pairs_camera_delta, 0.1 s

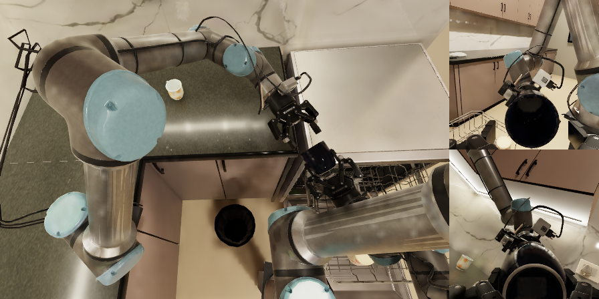R 269 23 674, -52 -84 13, 78 -54 -33, 74. L 240 -25 681, 53 84 -14, -84 48 -26, 88. Camera 1662, -7 -44 -89

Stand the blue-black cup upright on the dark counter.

R: position x=+0 y=+0 z=+0 grip=-41 | L: position x=+6 y=+12 z=-2 rotation rx=-0.5 ry=-0.2 rz=+0.1 grip=+1
